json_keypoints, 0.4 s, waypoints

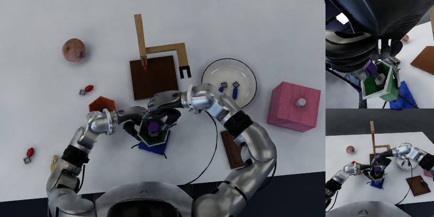R 226 -16 177, -64 28 -71, -38 -93 -2, 25, tips -12 -77 136, -11 -115 134, 0 -77 86, 15 -79 83, 27 -83 74. L 226 -5 90, -63 -60 -50, 68 -73 1, 53, tips -4 65 135, -6 132 132, 6 81 79, 21 84 75, 35 84 71. Camera 69 -38 956, 26 0 -97, -1 -100 0
{"right": {"points": [303.3, -50.1, 262.0, 234.5, 4.4, 177.2, 217.6, -37.1, 176.1], "thumb": [-12.1, -77.1, 136.1], "index": [-11.4, -114.5, 134.3], "middle": [0.3, -76.6, 86.0], "ring": [15.1, -79.3, 82.6], "little": [27.1, -83.1, 73.8]}, "left": {"points": [301.2, 67.1, 150.0, 250.6, -31.1, 90.8, 200.9, 22.0, 89.9], "thumb": [-3.9, 65.4, 135.4], "index": [-6.2, 132.3, 132.1], "middle": [6.2, 80.6, 79.5], "ring": [20.6, 83.5, 75.4], "little": [35.4, 83.9, 70.8]}}

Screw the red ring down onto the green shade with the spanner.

{"right": {"points": [277.0, -81.1, 255.9, 234.8, -5.5, 170.8, 208.4, -29.0, 170.4], "index": [-11.3, -114.4, 134.3]}, "left": {"points": [301.2, 67.2, 150.0, 247.4, -27.6, 90.7, 204.1, 18.6, 90.0], "thumb": [-4.1, 65.1, 135.4], "index": [-6.1, 131.9, 132.2], "middle": [6.1, 80.7, 79.2], "ring": [20.6, 83.5, 75.5]}}
